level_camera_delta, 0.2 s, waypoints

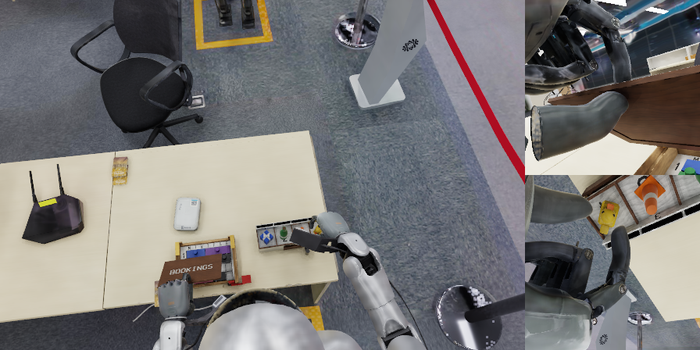R 146 1147 387, -30 94 -16, -48 0 88, 21, tips -44 150 33, -12 170 84, -19 120 31, -40 123 35, -59 115 34. L -236 1146 241, -10 78 61, 12 62 -77, 4, tips 45 -121 78, 39 -137 114, 16 -111 61, -1 -116 67, -23 -112 66. Camera 1305, -1 89 46, 100 2 0

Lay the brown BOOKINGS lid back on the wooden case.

R500500500500500500503t500500500i500500500 L516505503499502500496t500500500m500500500
